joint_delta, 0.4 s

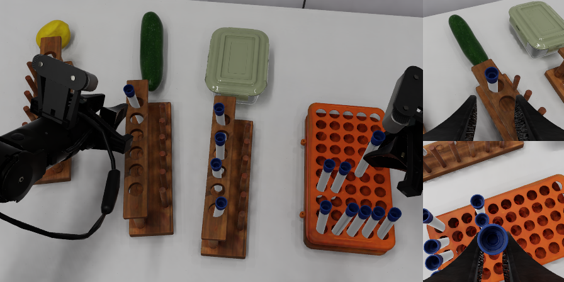R joints -10 97 -62 38 57 -94, 338 -215 156, 17 51 -84, 94 -34 -1, 11. L joints -23 92 -38 -4 -16 3, 382 155 145, 75 -29 -59, -36 -93 1, 29. Camera 11 -25 739, 49 5 -87, 9 -100 0

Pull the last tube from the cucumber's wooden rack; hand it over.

R500509531520472469489 L510541478528454482501
